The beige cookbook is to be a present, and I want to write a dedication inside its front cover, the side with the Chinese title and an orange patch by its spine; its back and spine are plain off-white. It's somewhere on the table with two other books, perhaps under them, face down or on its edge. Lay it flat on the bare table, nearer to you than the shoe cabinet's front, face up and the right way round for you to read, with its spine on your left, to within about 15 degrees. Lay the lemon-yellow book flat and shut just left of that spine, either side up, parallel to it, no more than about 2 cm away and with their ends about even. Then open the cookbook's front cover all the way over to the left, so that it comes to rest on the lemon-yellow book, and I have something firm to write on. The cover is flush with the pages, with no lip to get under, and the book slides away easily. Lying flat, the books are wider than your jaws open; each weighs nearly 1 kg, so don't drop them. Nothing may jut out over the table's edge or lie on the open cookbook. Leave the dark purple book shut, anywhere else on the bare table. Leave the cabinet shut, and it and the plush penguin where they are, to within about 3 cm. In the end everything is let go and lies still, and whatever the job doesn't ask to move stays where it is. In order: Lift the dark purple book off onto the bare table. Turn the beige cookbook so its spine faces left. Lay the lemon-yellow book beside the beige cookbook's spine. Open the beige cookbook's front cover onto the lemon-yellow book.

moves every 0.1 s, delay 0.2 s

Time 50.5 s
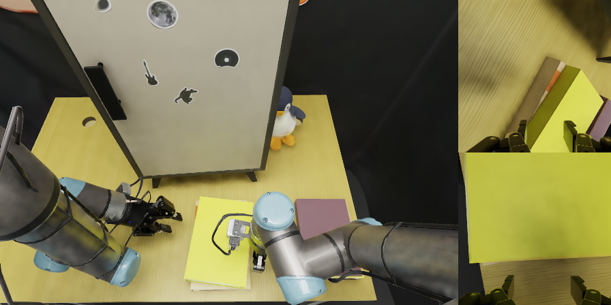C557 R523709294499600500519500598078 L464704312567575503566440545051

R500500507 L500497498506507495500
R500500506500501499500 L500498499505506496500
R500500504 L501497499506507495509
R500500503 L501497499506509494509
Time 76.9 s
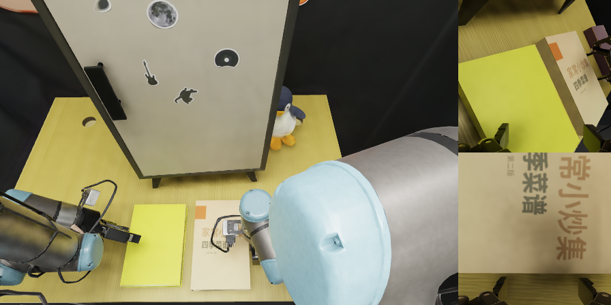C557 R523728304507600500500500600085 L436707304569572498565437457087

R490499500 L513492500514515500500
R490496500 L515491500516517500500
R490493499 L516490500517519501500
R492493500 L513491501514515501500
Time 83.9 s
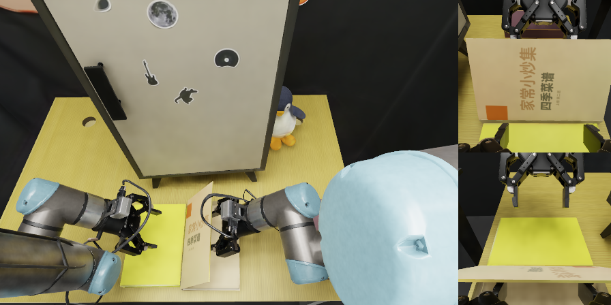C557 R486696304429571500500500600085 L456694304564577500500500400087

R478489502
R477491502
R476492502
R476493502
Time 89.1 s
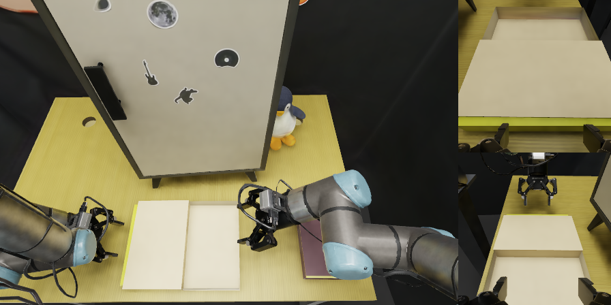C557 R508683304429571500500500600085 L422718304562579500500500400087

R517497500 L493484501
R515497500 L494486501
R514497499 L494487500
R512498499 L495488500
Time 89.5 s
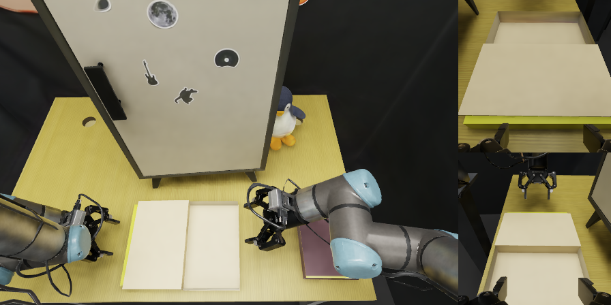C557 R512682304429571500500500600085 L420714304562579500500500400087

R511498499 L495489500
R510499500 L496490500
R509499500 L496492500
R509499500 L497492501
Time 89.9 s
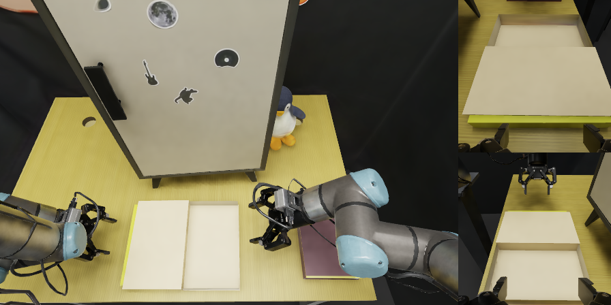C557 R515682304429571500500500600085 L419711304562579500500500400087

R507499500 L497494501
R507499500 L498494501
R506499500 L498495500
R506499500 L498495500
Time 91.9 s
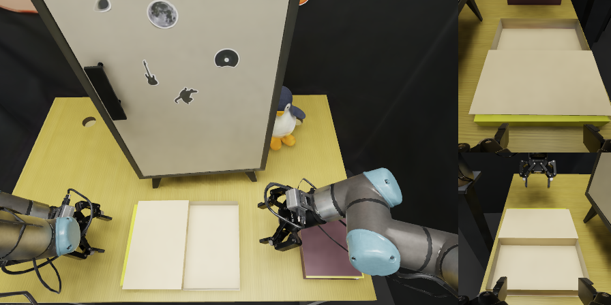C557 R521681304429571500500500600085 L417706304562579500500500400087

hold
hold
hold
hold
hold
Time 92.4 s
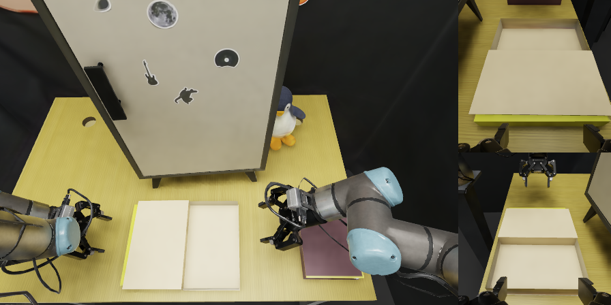C557 R521681304429571500500500600085 L417706304562579500500500400087

hold
hold
hold
hold
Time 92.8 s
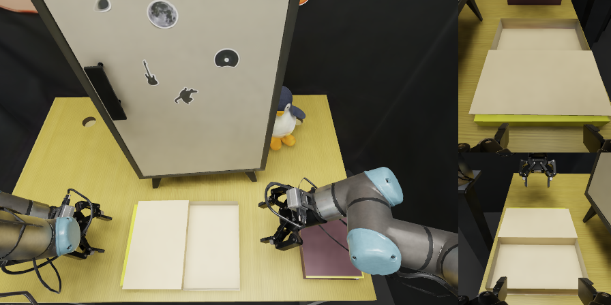C557 R521681304429571500500500600085 L417706304562579500500500400087

hold
hold
hold
hold
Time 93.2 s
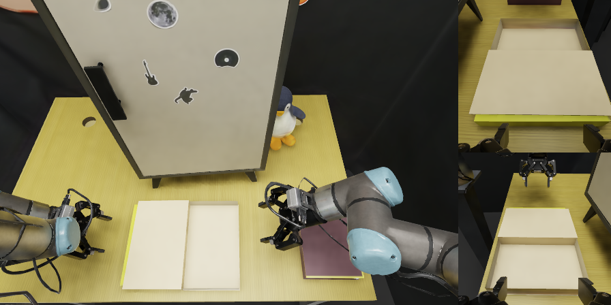C557 R521681304429571500500500600085 L417706304562579500500500400087

done
